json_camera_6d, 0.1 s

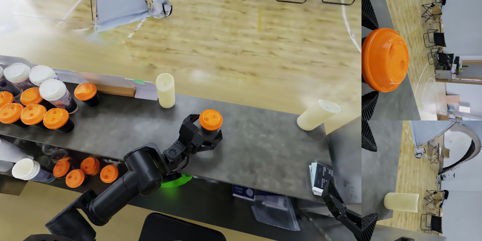R 440 146 486, 2 -72 69, 100 1 -2, 95. L 128 1 720, 64 -51 57, 75 59 -32, 95. Camera 678, 0 -48 -88
{"right": {"position": [0.440, 0.146, 0.486], "rotation": [-0.004, -0.692, -0.722, 1.000, 0.012, -0.016], "gripper": 0.095}, "left": {"position": [0.128, 0.001, 0.720], "rotation": [0.172, -0.631, -0.756, 0.745, 0.586, -0.319], "gripper": 0.095}}

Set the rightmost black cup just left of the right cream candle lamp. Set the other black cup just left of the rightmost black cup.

{"right": {"position": [0.440, 0.146, 0.486], "rotation": [-0.004, -0.692, -0.722, 1.000, 0.012, -0.016], "gripper": 0.095}, "left": {"position": [0.128, 0.002, 0.720], "rotation": [0.172, -0.631, -0.756, 0.745, 0.586, -0.319], "gripper": 0.095}}
